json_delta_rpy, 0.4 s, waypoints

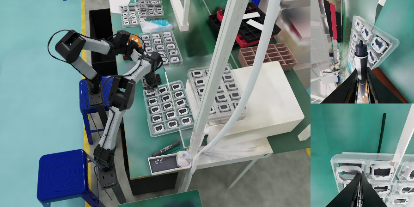R 325 132 41, 14 1 -99, 99 -4 14, 4. L 317 372 103, 80 23 -56, -49 -29 -82, 19. Camera 124 -696 1204, 13 53 -84, 97 -25 0

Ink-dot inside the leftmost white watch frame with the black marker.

{"right": {"position": {"x": 0.3, "y": -1.2, "z": -18.8}, "rotation": {"roll": -1.5, "pitch": 0.7, "yaw": 0.0}, "grip": 0.00}, "left": {"grip": 0.00}}
